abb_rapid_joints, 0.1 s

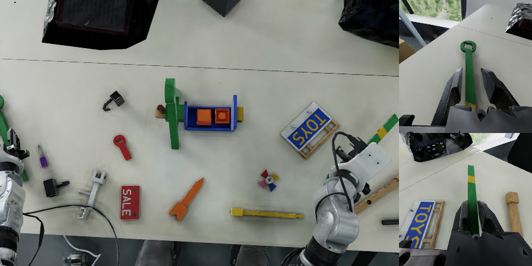R joints -21 -10 -24 -18 28 58 -38, 328 -316 44, 66 -55 -52, -64 -77 0, 16. L joints -7 75 -25 27 -93 -3 8, 296 465 39, 75 45 -48, 52 -86 2, 32. Camera 145 19 834, 24 2 -97, 10 -100 0
T_ROB_R: MoveAbsJ [-20.5,-10.2,-24.4,-17.6,27.9,57.9,-38.4], vmax, fine, tool0;
T_ROB_R: g_MoveTo 15.9;
T_ROB_L: MoveAbsJ [-6.7,75.3,-24.5,27.2,-92.5,-3.4,7.7], vmax, fine, tool0;
T_ROB_L: g_MoveTo 31.9;

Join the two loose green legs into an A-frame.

T_ROB_R: g_MoveTo 0.0;
T_ROB_L: MoveAbsJ [-12.5,71.0,-27.3,35.7,-88.7,-2.1,4.7], vmax, fine, tool0;
T_ROB_L: g_MoveTo 33.9;
